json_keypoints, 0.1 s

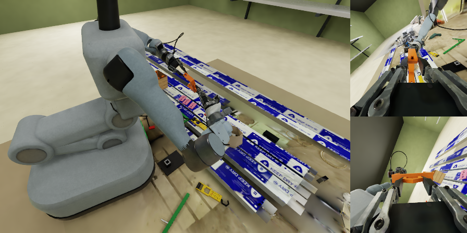R 402 -4 419, 0 97 24, 41 21 -89, 50. L 353 77 488, 27 -93 -25, -88 -14 -45, 26. Camera -43 -671 973, 29 64 -71, 91 -41 0
{"right": {"points": [401.2, -120.1, 390.3, 387.1, -11.1, 449.7, 416.0, 3.9, 387.8]}, "left": {"points": [320.7, 188.2, 517.4, 332.8, 73.4, 477.5, 373.4, 79.7, 498.2]}}

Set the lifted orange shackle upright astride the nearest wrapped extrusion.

{"right": {"points": [401.1, -120.1, 390.3, 390.8, -9.2, 441.9, 412.3, 2.0, 395.7]}, "left": {"points": [320.5, 188.1, 517.4, 323.2, 71.8, 472.6, 382.6, 81.0, 502.8]}}
